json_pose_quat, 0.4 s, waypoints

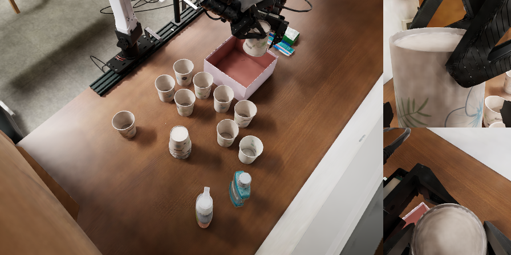R 412 -79 303, 58 55 -59, 69 -72 1, 54. L 406 -70 250, 25 -97 -1, -97 -25 2, 92. Camera 665 -661 871, -30 35 -89, 76 65 0
{"right": {"position": [0.412, -0.079, 0.303], "rotation": [0.162, -0.827, -0.337, -0.420], "gripper": 0.054}, "left": {"position": [0.406, -0.070, 0.250], "rotation": [0.438, 0.567, -0.431, 0.549], "gripper": 0.092}}

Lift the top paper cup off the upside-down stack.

{"right": {"position": [0.406, -0.074, 0.302], "rotation": [0.169, -0.830, -0.329, -0.418], "gripper": 0.048}, "left": {"rotation": [0.437, 0.567, -0.431, 0.550]}}
